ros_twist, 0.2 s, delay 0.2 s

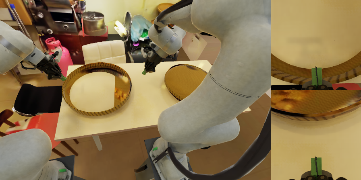R 485 -275 133, 0 46 -89, 100 0 -1, 0. L 485 233 138, -2 -47 -88, -100 3 1, 0. Camera -107 -3 713, 60 -23 -77, -23 -97 11

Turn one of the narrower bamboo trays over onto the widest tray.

right_twist: {linear: {x: -0.016, y: -0.149, z: 0.012}, angular: {x: -0.06, y: 0.01, z: 0.00}}
right_gripper: {position: 0.000}
left_twist: {linear: {x: 0.003, y: -0.137, z: 0.010}, angular: {x: -0.07, y: 0.01, z: -0.08}}
left_gripper: {position: 0.000}
